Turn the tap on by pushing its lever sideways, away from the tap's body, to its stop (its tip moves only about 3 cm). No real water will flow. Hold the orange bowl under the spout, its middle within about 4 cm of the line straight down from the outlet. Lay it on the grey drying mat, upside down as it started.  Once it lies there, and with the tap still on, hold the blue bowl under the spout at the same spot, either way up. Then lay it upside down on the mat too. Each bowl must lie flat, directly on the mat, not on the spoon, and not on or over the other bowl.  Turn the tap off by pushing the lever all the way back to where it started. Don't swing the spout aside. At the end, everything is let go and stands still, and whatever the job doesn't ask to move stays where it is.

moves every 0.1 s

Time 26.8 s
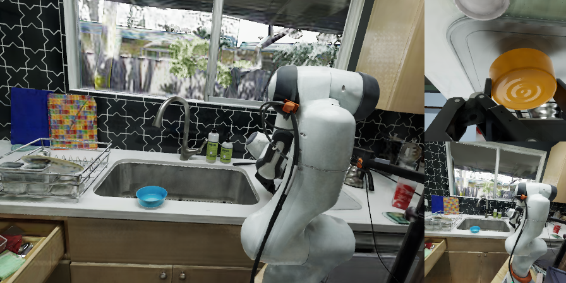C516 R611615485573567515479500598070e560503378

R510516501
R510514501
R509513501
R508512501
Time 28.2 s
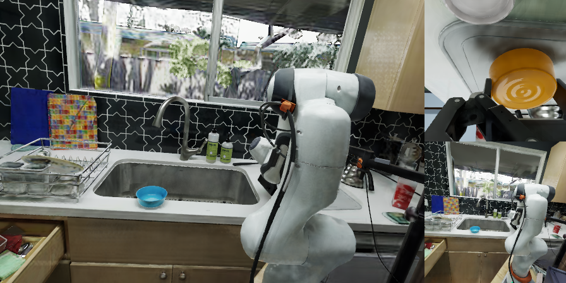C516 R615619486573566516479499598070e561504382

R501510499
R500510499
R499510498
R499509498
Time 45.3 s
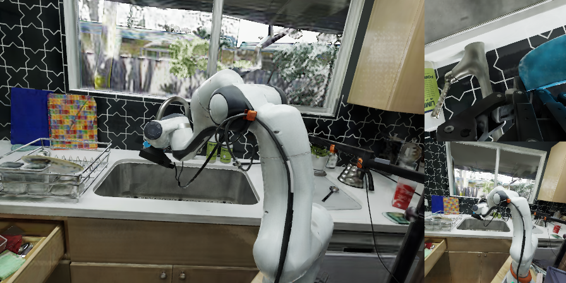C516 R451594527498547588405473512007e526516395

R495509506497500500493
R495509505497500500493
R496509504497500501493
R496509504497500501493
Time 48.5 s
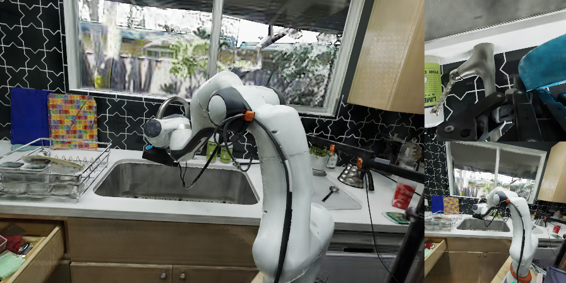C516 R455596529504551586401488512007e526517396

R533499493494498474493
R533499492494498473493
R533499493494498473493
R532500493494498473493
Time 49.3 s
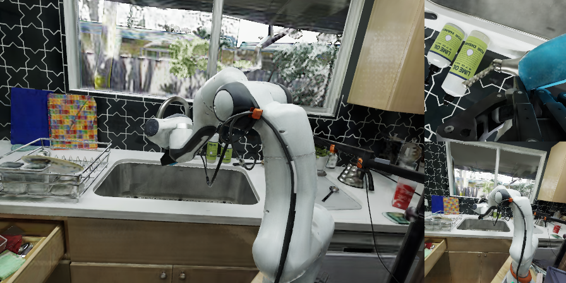C516 R476596526530550581410544505007e529514393

R530498493494498473493
R529497493494498473493
R529497494494498473493
R528496495495498473493
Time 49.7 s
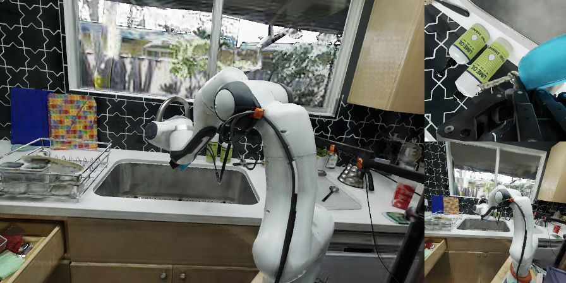C516 R485596525540547579424564501007e529513393

R530495496495497473493
R531494497496497472493
R535493499495496472493
R538493501494496473493
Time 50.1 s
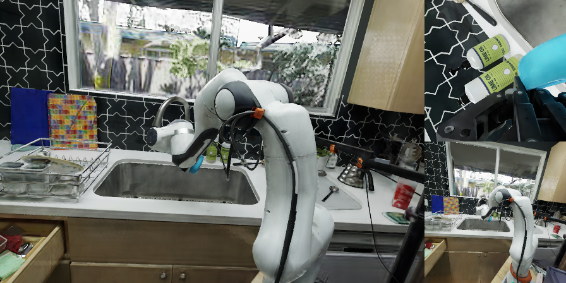C516 R496596523552539576447584493007e529513392

R542494503493497474493
R545494505492498475493
R534494505494498481493
R534495506493498483493
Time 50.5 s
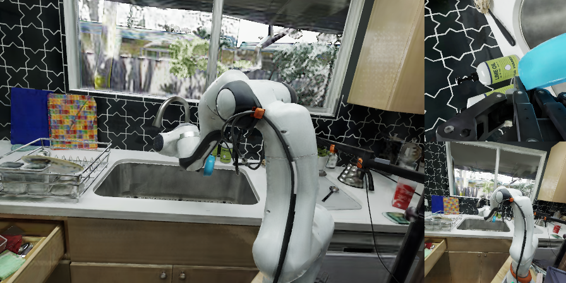C516 R509597523560534572467593484007e530513393

R536495507492498483493
R535495507493499484493
R539496509492500485493
R542497510492500485493
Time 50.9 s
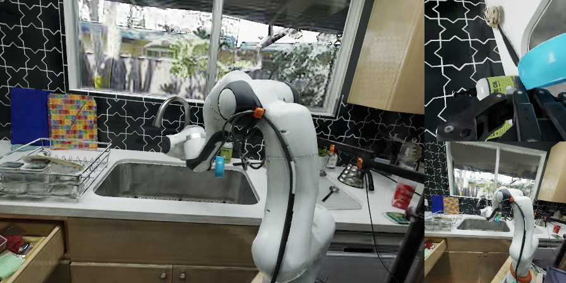C516 R519598524565532569480595476007e532512393

R542497511491500486493
R544497512491500486493
R544498513490501486493
R544499514490501486493
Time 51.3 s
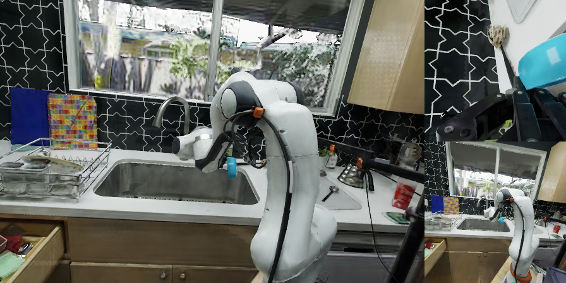C516 R534598525571530563492593464007e534512395

R530498512493500490493
R530500514493500490493
R532502515492500489493
R538503517491501488493
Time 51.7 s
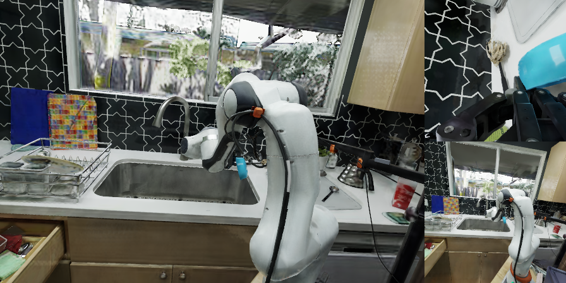C516 R547599526576529558501588453007e536513396

R530503516494500491493
R531503518493501490493
R532502519492500489493
R537502521491501487493
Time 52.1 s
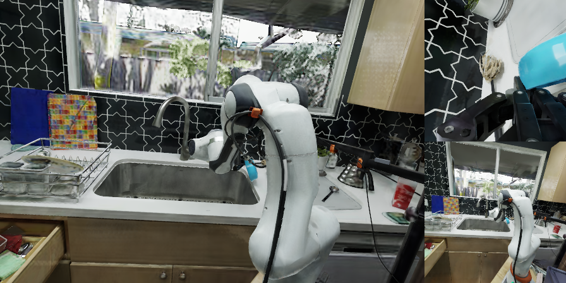C516 R558601527580528552508582444007e537513399

R528500522494500490493
R530499524494500489493
R532499525493500488493
R538500526492500487493
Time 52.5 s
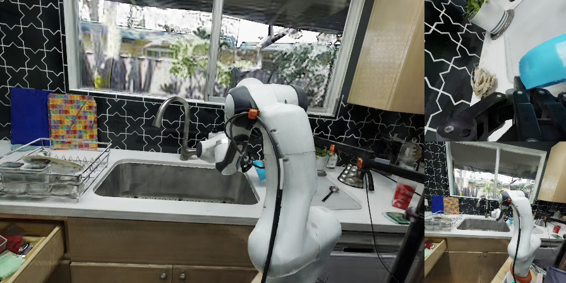C516 R570602528584525547514575435007e538515402

R529499525495500490493
R531499525494500489493
R532499526493500488493
R538500527491500486493
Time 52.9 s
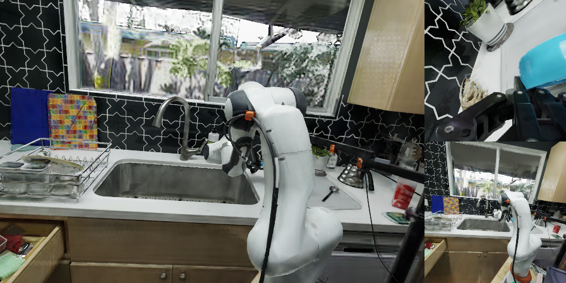C516 R581603529588522543518567428007e538517406

R529499525494500489493
R531500526494500489493
R533500526493500488493
R539500527492500486493
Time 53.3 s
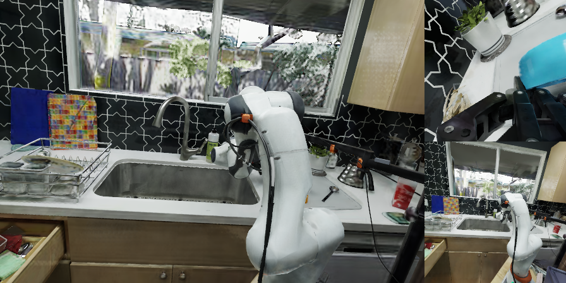C516 R592604531591518538522557421007e539521410

R531499526494499489493
R532503526496499490493
R530505526497498491493
R530507526498498492493
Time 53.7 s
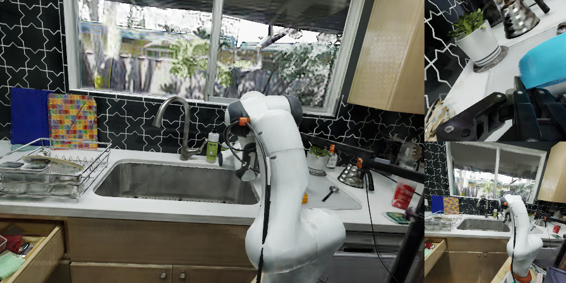C516 R603606532593513535524549416007e540524414

R528508525498498493493
R520506525499497495493
R514507525501496497493
R509507524502495498493
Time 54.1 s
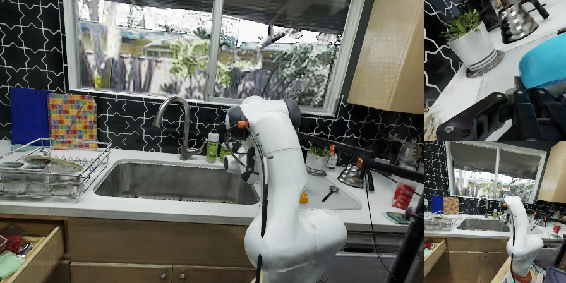C516 R610609533594511533525545414007e541527418

R507507523502495498493
R506507522503496498493
R505506522503496499493
R505506522504496499493
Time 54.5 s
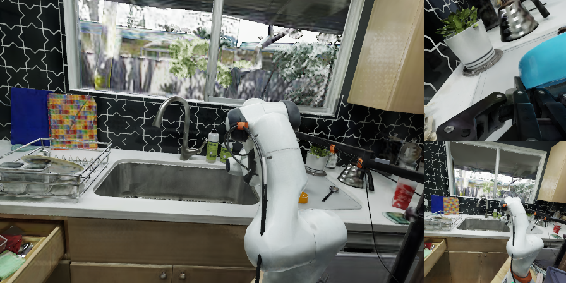C516 R613612534594511533525544414007e541529420

R505506522504496499493
R506506521504496499493
R504504521504495499493
R502502521505495499493
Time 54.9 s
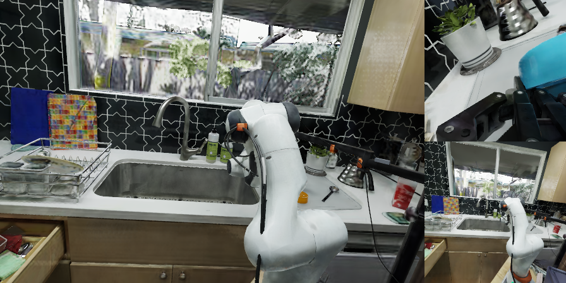C516 R614613534594511533525543413007e542530421

R500500521505495499493
R498499520505496499493
R498500520505496499493
R498500520505496499493
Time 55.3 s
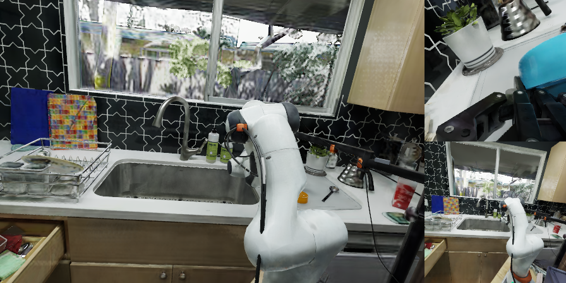C516 R615613535593510534526545414007e542531421

R499500517504497499493
R499500512502498499493
R499501507
R499500502
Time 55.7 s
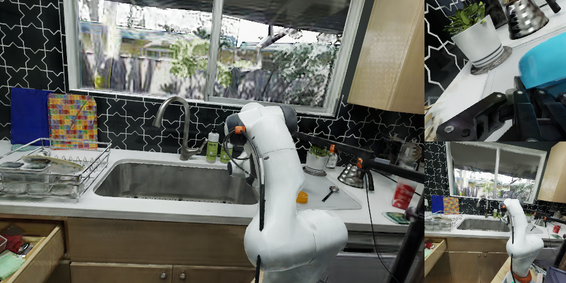C516 R615613539593508536529546416007e541533423

R499500499
R499500498
R499500497
R499500497
R499500497
R499500497
R499500497
R500500497
R500500497
R500500497
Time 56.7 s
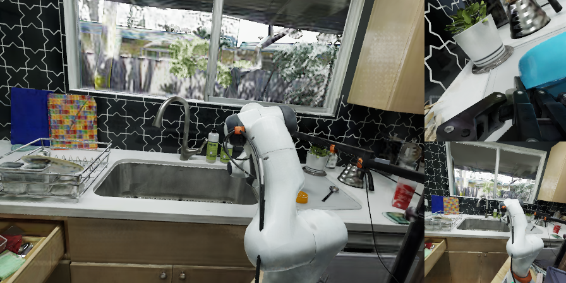C516 R614613540593508537529547416007e541533423

R500500497500500501525
R500500497500500501525
R500500497500500501524
R500498497500500501515
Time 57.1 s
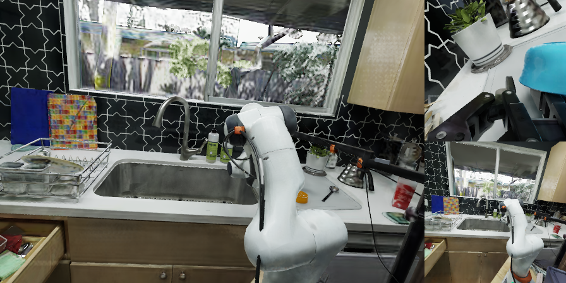C516 R614614539593509537529546416028e541533423

R500497498500500500506
R500497499
R500498500
hold
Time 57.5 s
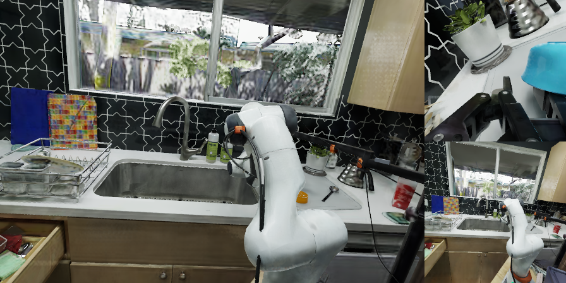C516 R614613539593509537529547416032e541532423

hold
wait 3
R499504500493499501500
R498508500486498502500
R497511499479497504500
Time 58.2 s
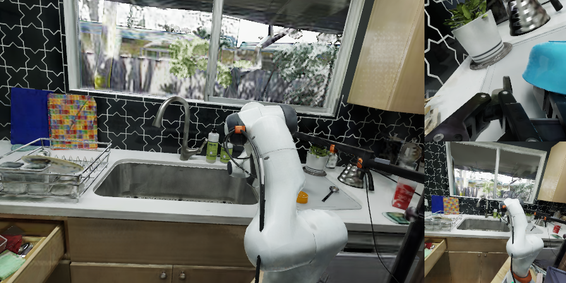C516 R613615539592511538531541414032e541532422

R498512497476497505500
R499512495475498506500
R498513495475498506500
R493515493476498508500
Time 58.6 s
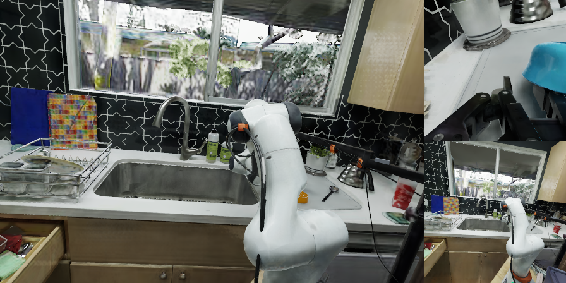C516 R613617539590522538534521408032e543530421

R488516492477498509500
R481515490482498508500
R475512488486499507500
R468504484491500506500
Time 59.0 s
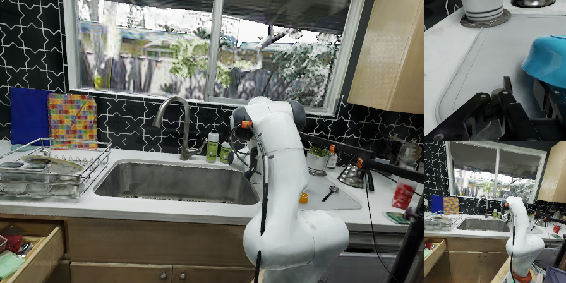C516 R608621538587533537536508407032e545527419

R465497482494501505500
R472493483496502503500
R468478479497503502500
R463467476497503501500
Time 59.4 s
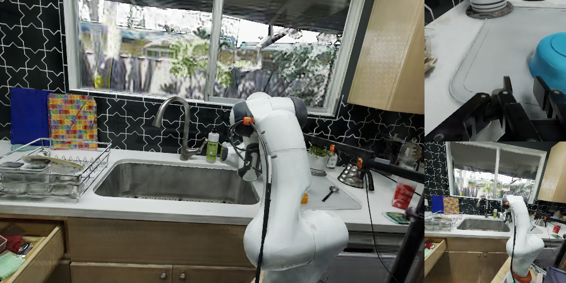C516 R598618535585536537538507408032e544524415

R471472479497503501500
R481481483497503501500
R494492486497504501500
R502500489497504500500
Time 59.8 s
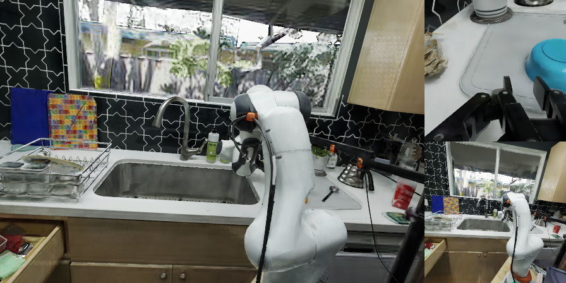C516 R591611532585536538538507408032e543519410

R504503492497504500500
R503503493497504500500
R501502496498503500500
hold
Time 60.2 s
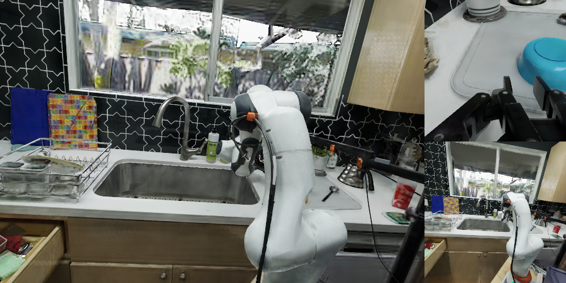C516 R592612530586537534535505407032e543519410

hold
R500499503
R501498503
R501498504
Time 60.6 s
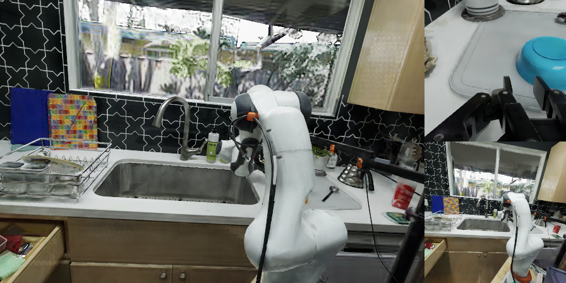C516 R592612530586537534535504406032e543519410

R500498503
R499499503
hold
hold
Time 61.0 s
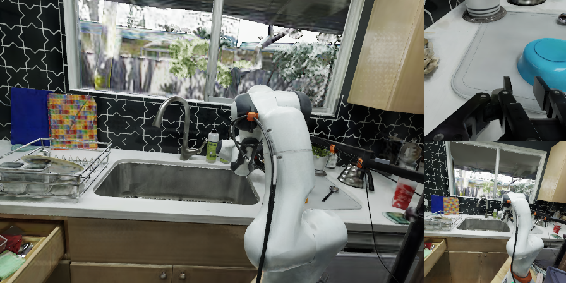C516 R592612530586537534535505406032e543519410

hold
hold
hold
R486498504500495500524
R472495508501490499524
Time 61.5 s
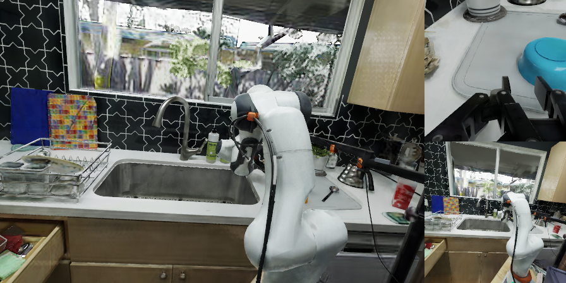C516 R591612530586537535536504407039e543519410

R459491511501485498521
R463490510501486498512
R461488509502484499500
R460487508502482499500
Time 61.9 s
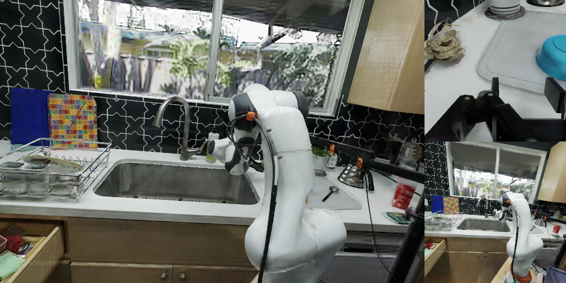C516 R579610535582536544546504411056e541519409

R456486508502480499500
R465489502502484499500
R463490501502484500500
R460491502502483500500
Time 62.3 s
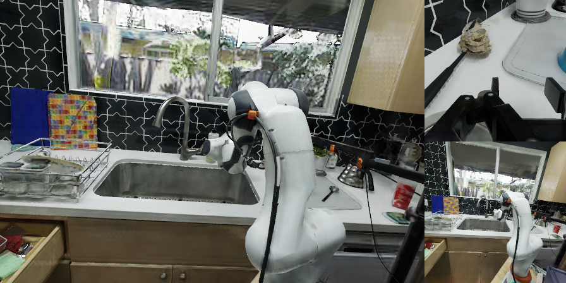C516 R568607538576534556558503419056e540517406

R455490504502481500500
R464492500502484500500
R462492500502484500500
R460491501502483500500
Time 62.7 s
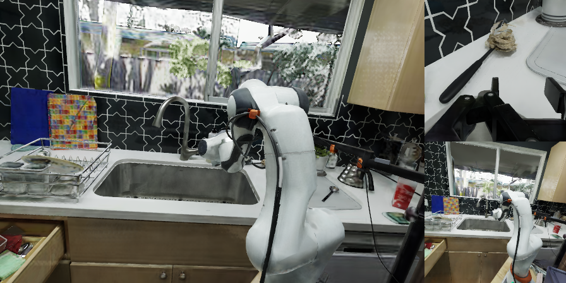C516 R557604541568532566569502428056e539516404

R454490502502481500500
R463492500502484501500
R462493499502484501500
R460493500502483501500
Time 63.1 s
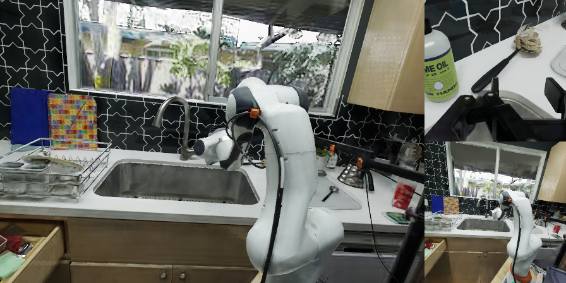C516 R546601544558530575579502438056e539515403

R455492502502481501500
R463494499501484501500
R462493500501484501500
R458492502501483500500
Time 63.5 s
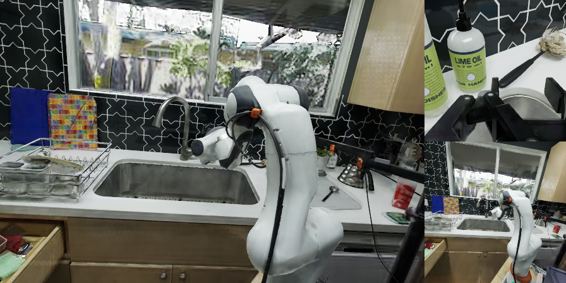C516 R535599546548529583587501450056e538515401

R452490505501480500500
R461492504501484501500
R460492506501484501500
R458492507501483501500
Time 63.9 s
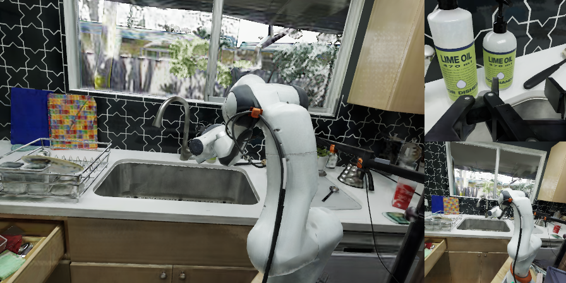C516 R523596548536528589593500463056e538514401

R452492510501481500500
R462495507501485500500
R464498514501487501500
R463501522500487501500
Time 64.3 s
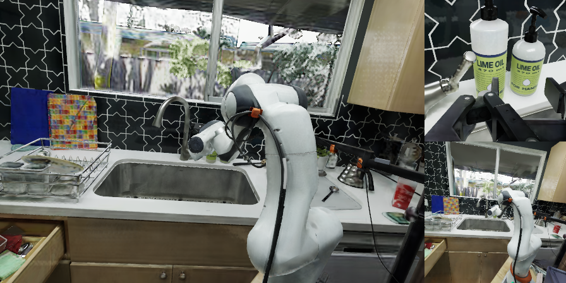C516 R513592551525526593597499474056e537515401

R462503527500487501500
R466505537500489500500
R472508544500492500500
R478510544499493500500
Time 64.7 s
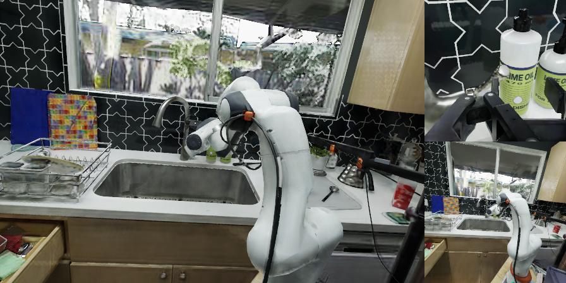C516 R504590559518524595598500481056e534520407

R476509539498495500500
R474507532498496500500
R472504525498496500500
R471503515498496500500
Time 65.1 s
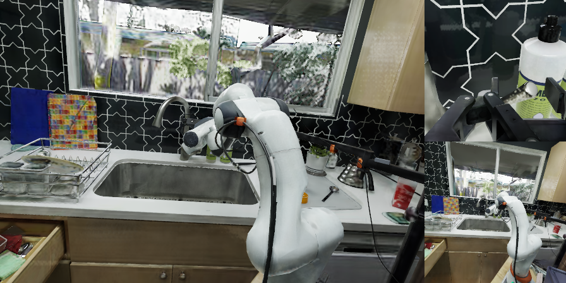C516 R499590568517524596598500482056e532526413

R474503508498497500500
R478503504498497500500
R481504501498497500500
R481504500498497500500
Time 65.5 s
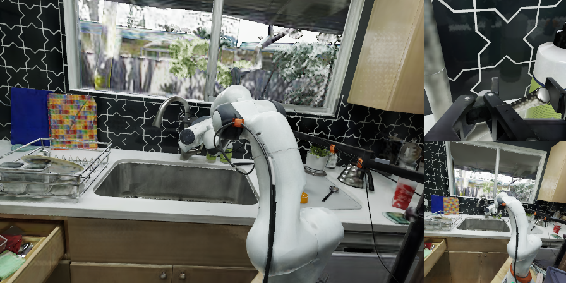C516 R495588570517525595599500483056e531528414

R481505499498497500500
R481505499498497500500
R481506499
R484507499
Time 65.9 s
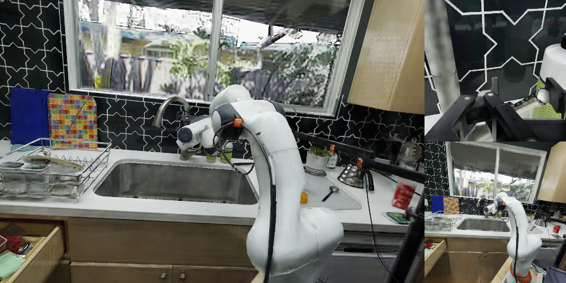C516 R492587569516525595599500483056e530528414

R487508499
R489508499
R491509499
R492508499
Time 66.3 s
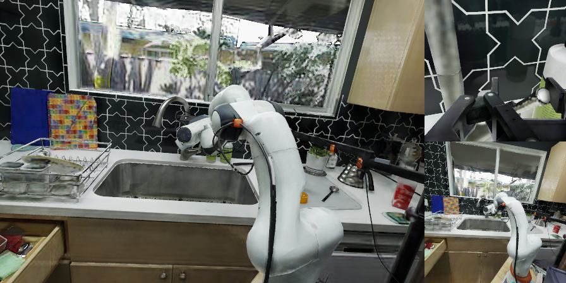C516 R491587569516525595599499484056e530528414

R492508499
R492508499
R492508499
R492508499
R492508499
R492508499
R492508499
R492508499
R492508499
R492502485499498501531
R493496473499498501531
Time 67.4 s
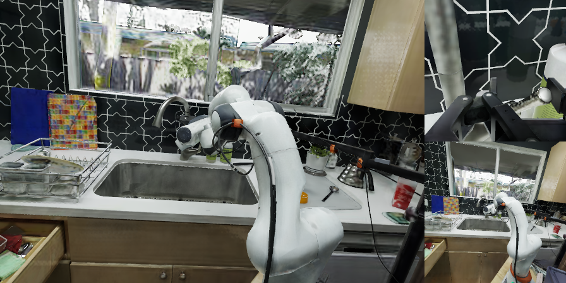C516 R490588569515526595599499484064e530528414

R494492464499499501528
R500489465500499501519
R505484463500500501510
R512483464
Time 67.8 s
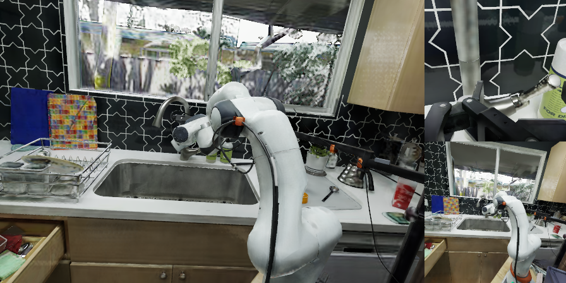C516 R485587563513527595599499487087e529525410

R516484466
R518486468
R517487471
R516488474
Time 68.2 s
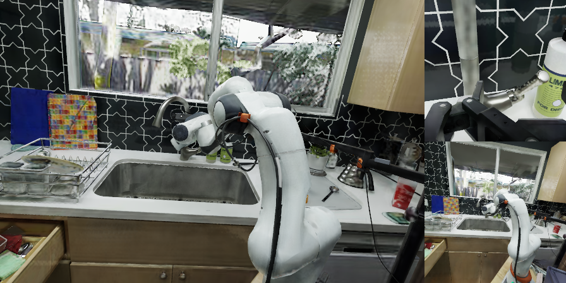C516 R486584558513528595599499487087e531521406

R515489476
R515489477
R515489478
R514490480
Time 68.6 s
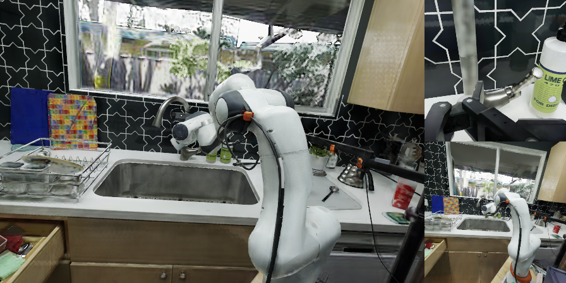C516 R486583554513528595599499486087e532519404

R514491483
R514492485
R513492487
R513492488503501500500
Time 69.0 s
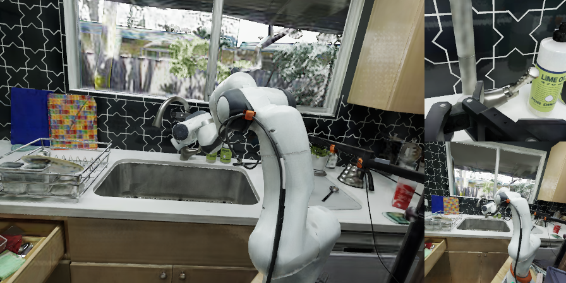C516 R487582553514527595599500486087e532517402

R511494489
R508498491
R505501494
R502503497
